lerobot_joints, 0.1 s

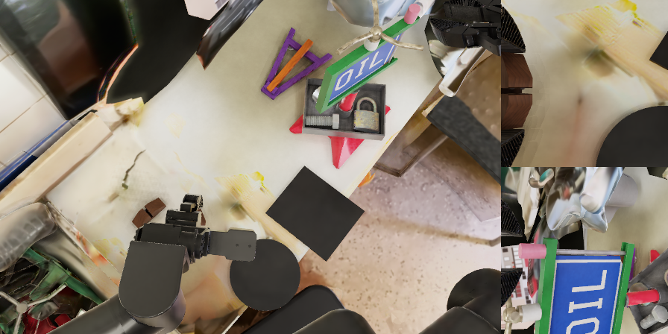R joints -124 -125 87 -128 102 -67 -22, 356 -504 358, 79 16 -59, -22 98 -2, 29. L joints -67 30 -100 -120 -24 53 -61, 378 -21 44, 22 -21 -95, -72 62 -30, 71. Camera 146 6 1040, 25 -18 -95, -57 -82 0
{"right_j1.pos": -124.0, "right_j2.pos": -125.4, "right_j3.pos": 86.6, "right_j4.pos": -127.9, "right_j5.pos": 102.5, "right_j6.pos": -67.2, "right_j7.pos": -22.0, "right_grip.pos": 28, "left_j1.pos": -66.7, "left_j2.pos": 29.7, "left_j3.pos": -99.6, "left_j4.pos": -119.8, "left_j5.pos": -23.7, "left_j6.pos": 52.8, "left_j7.pos": -60.6, "left_grip.pos": 68}

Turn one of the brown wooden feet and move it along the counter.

{"right_j1.pos": -124.0, "right_j2.pos": -125.4, "right_j3.pos": 86.6, "right_j4.pos": -127.9, "right_j5.pos": 102.5, "right_j6.pos": -67.2, "right_j7.pos": -22.0, "right_grip.pos": 31, "left_j1.pos": -62.0, "left_j2.pos": 31.6, "left_j3.pos": -92.2, "left_j4.pos": -118.5, "left_j5.pos": -17.7, "left_j6.pos": 51.5, "left_j7.pos": -57.1, "left_grip.pos": 29}
